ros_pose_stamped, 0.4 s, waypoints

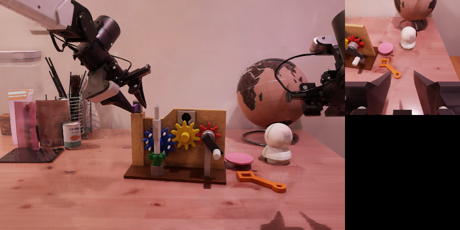R 245 -284 214, 82 1 -57, 1 -100 0, 37. L 392 79 195, 39 -50 -77, -29 -86 42, 34. Camera -338 -16 350, 97 1 -23, 2 -100 0
right_pose: {position: {x: 0.2453, y: -0.2839, z: 0.2143}, orientation: {x: -0.885, y: -0.006, z: -0.465, w: 0.003}}
right_gripper: {position: 0.0373}
left_pose: {position: {x: 0.3924, y: 0.0787, z: 0.1952}, orientation: {x: 0.936, y: -0.091, z: 0.234, w: 0.247}}
left_gripper: {position: 0.0339}

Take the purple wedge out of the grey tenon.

right_pose: {position: {x: 0.2453, y: -0.2839, z: 0.2142}, orientation: {x: -0.885, y: -0.006, z: -0.465, w: 0.003}}
right_gripper: {position: 0.0382}
left_pose: {position: {x: 0.4058, y: 0.1109, z: 0.1921}, orientation: {x: 0.870, y: 0.000, z: 0.205, w: 0.449}}
left_gripper: {position: 0.0363}
